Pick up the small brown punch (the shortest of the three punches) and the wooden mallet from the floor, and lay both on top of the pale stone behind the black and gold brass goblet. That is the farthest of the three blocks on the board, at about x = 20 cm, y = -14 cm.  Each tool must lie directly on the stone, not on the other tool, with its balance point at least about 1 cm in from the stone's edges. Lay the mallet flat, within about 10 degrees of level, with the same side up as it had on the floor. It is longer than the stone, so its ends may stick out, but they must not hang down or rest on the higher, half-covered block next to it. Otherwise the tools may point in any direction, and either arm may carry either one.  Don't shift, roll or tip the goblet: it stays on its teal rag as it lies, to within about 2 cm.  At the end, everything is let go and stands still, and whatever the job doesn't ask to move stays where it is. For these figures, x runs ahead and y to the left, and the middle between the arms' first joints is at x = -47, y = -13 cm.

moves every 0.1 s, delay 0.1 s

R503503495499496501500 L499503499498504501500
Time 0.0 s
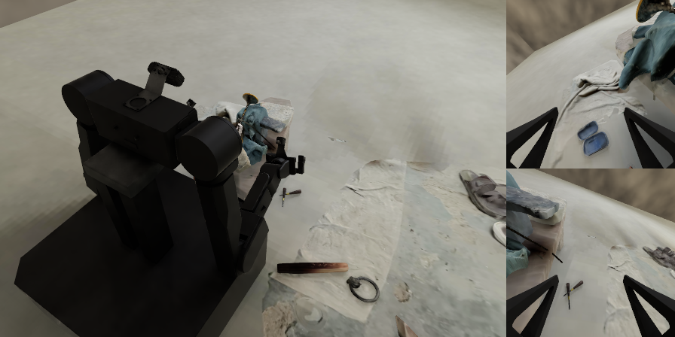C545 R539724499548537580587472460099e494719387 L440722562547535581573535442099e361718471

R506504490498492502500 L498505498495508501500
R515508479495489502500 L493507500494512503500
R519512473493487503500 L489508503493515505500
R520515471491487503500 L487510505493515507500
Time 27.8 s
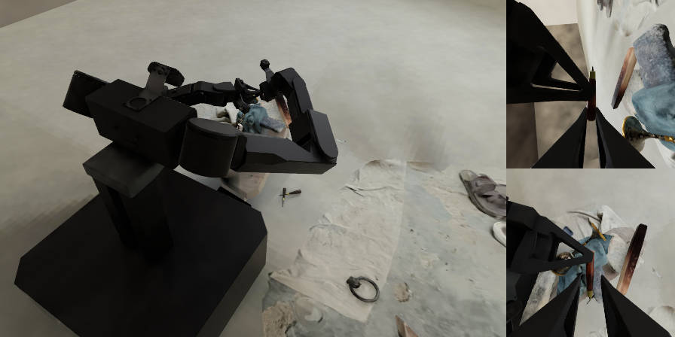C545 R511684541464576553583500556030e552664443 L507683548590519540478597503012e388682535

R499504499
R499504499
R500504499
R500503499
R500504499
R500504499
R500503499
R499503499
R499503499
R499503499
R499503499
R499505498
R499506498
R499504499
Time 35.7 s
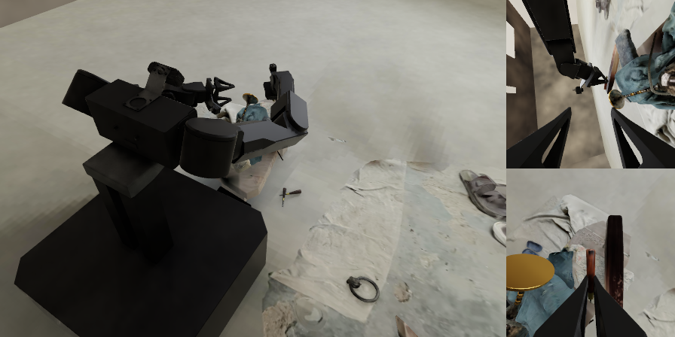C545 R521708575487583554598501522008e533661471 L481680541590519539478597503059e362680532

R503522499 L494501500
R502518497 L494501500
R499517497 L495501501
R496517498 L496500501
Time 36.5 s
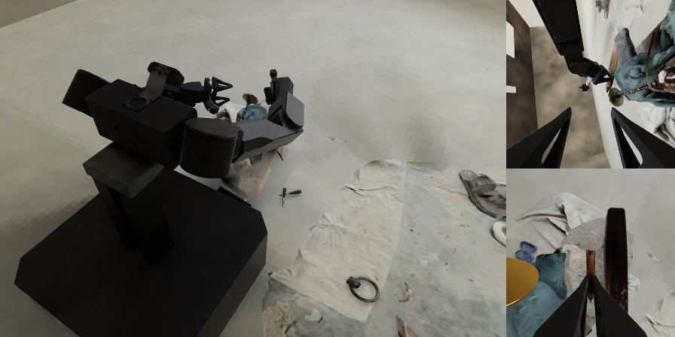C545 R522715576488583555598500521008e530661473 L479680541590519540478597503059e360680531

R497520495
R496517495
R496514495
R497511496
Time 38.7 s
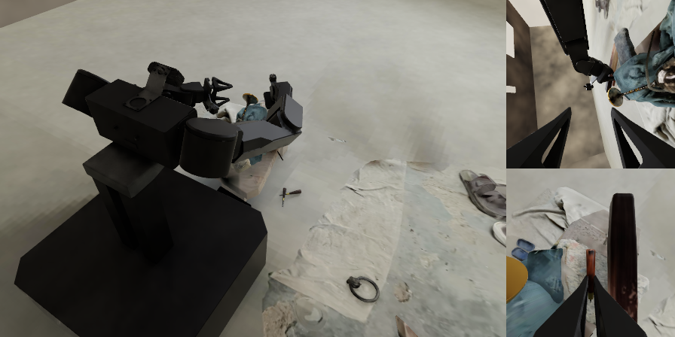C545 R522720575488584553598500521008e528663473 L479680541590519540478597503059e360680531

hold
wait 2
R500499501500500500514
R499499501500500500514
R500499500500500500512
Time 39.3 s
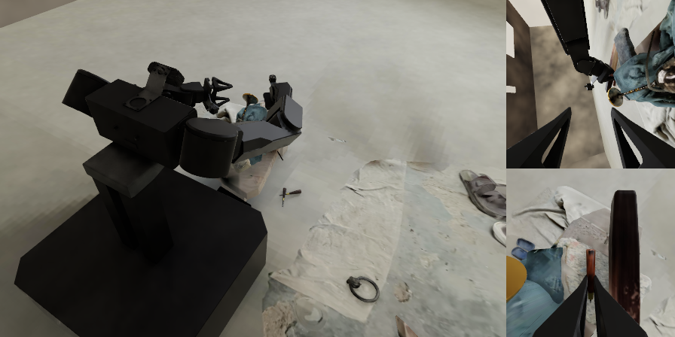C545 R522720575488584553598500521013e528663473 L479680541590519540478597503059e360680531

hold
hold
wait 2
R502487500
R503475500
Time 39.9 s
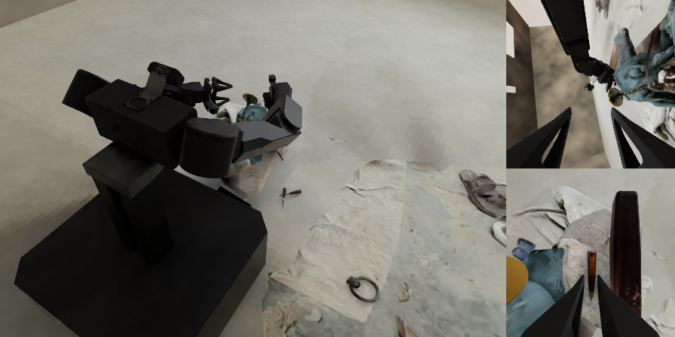C545 R521720575488584553598500522019e528663474 L479680541590519540478597503059e360680531

R502456497503500500509
R510443491505500501509
R518442480508499501526
R521448472509500501522
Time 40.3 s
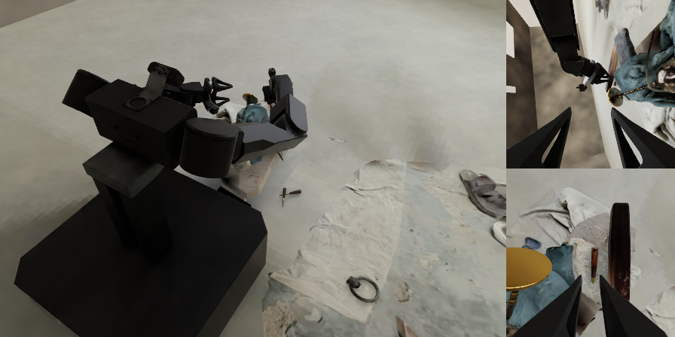C545 R520712572488585551598501522026e533663470 L479680541590519540478597503059e360680531

R515458472509499501525
R509473474506498501514
R502487485503498502509
R500492495e502506493
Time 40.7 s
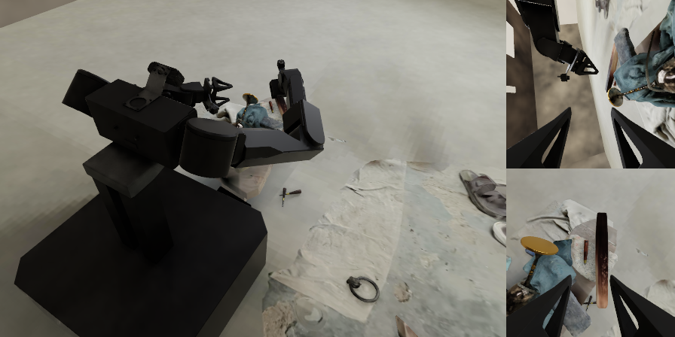C545 R528696562488580559598499521058e544663456 L479680541590519540478597503059e360680531

R501496498e499505497
hold
hold
R499497500
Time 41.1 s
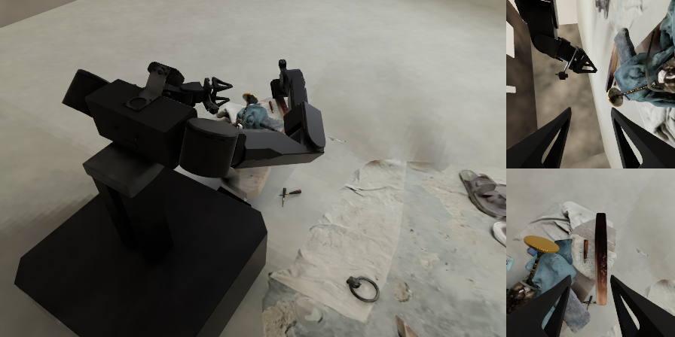C545 R529695561487579559598500521059e545665455 L479680541590519540478597503059e360680531

R499497500
R499498500
R500498499
R500498499
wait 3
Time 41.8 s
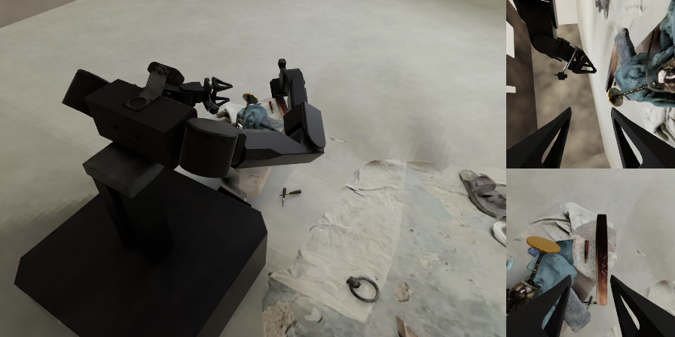C545 R528694561487579560598500521059e545665455 L479680541590519540478597503059e360680531

hold
hold
hold
hold
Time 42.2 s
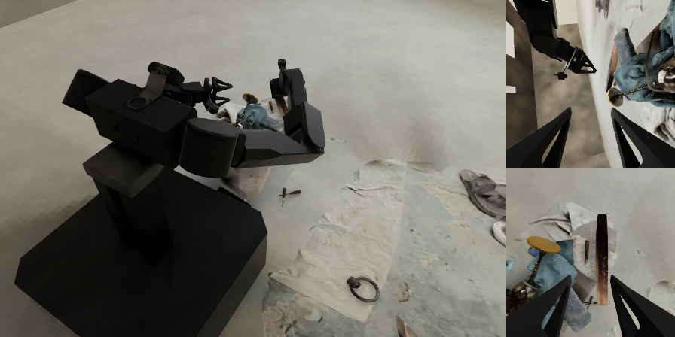C545 R528694561486579560598500522059e545665455 L479680541590519540478597503059e360680531

hold
hold
hold
hold
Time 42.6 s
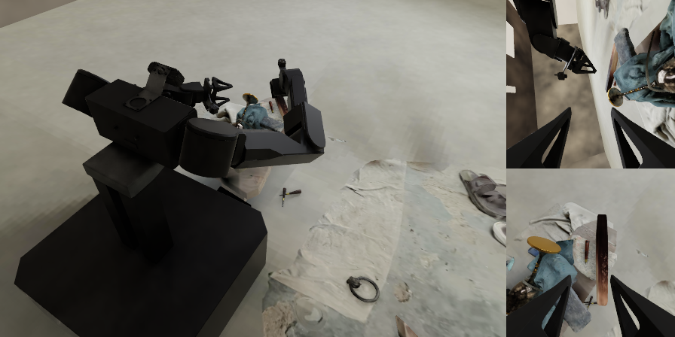C545 R528694561486579560598500522059e545665455 L479680541590519540478597503059e360680531

hold
hold
hold
hold
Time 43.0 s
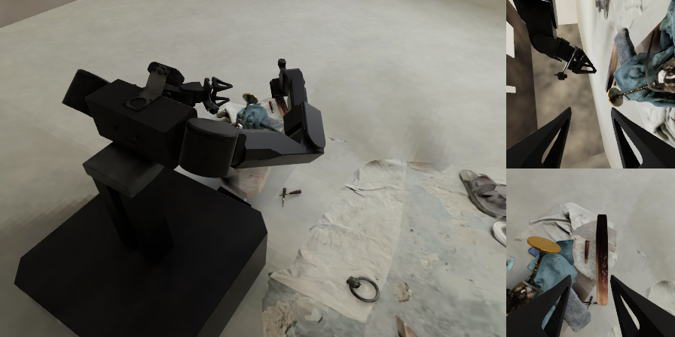C545 R528694561486579560598500522059e545665455 L479680541590519540478597503059e360680531

done
